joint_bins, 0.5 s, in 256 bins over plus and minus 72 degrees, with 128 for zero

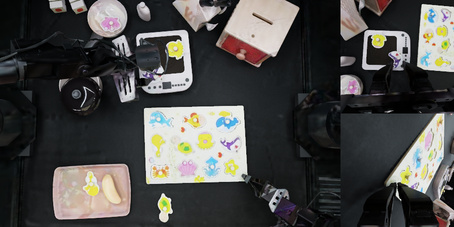R joints 66 12 50 -62 56 60, -152 -228 24, 39 63 -67, 36 57 74, 0. L joints 21 6 34 -23 17 32, 133 53 79, 10 -56 -83, -99 -17 0, 25. Camera -12 3 677, 7 -2 -100, 1 -100 2

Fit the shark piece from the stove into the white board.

128 128 128 128 128 128 0 127 132 127 126 125 129 118
